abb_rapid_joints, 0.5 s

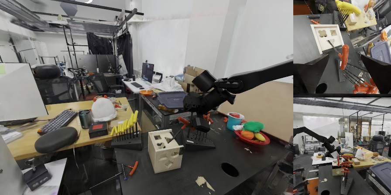R joints 10 124 95 -23 6 -41, 551 81 267, 61 0 -79, 60 -65 46, 86. Camera 327 526 539, 71 -61 -35, -65 -76 1
MoveAbsJ [10.3,124.4,94.5,-22.7,6.1,-41.0], vmax, fine, tool0;
g_MoveTo 86.0;

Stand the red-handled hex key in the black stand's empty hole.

MoveAbsJ [10.2,126.2,95.9,-22.1,6.0,-41.0], vmax, fine, tool0;
g_MoveTo 34.9;
